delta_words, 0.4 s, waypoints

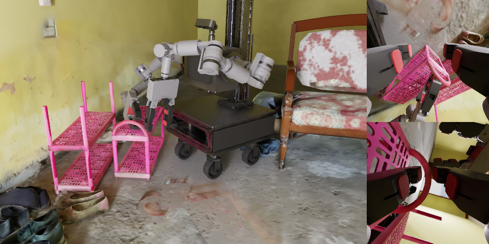R -276 666 1805, 32 14 -94, 26 -96 -6, 46. L -147 655 1718, -17 98 7, -78 -9 -62, 106. Camera 1042, 0 34 94, 100 0 0

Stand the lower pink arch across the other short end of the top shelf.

R left 15 up 28 away 39 tipaway 0 open 60 L right 0
